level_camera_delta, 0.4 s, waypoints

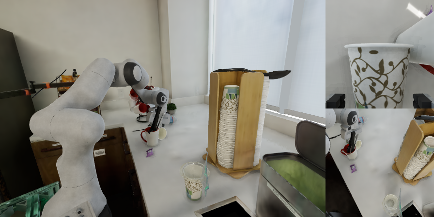R -68 453 1082, -24 93 -28, -73 -36 -58, 78. Camera 519, -2 27 96, 100 6 0

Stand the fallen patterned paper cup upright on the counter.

R496522492501500500500
